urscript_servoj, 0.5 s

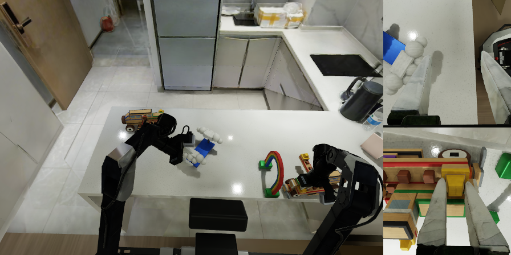R joints -19 115 -78 51 0 151, 304 -444 106, 0 -1 -100, -17 99 -1, 18. L joints -25 121 -114 60 -36 59, 353 72 250, 1 -68 -73, -100 -1 0, 50. Camera -76 50 957, 64 2 -77, 4 -100 1
servoj([-0.3326, 1.9985, -1.3642, 0.8847, -0.0065, 2.6337]) # right
rq_move(209) # right
servoj([-0.4355, 2.1066, -1.9910, 1.0437, -0.6301, 1.0241]) # left
rq_move(127) # left

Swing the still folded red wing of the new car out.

servoj([-0.4855, 1.8838, -1.1708, 0.8083, 0.0037, 1.9063]) # right
rq_move(255) # right
rq_move(126) # left
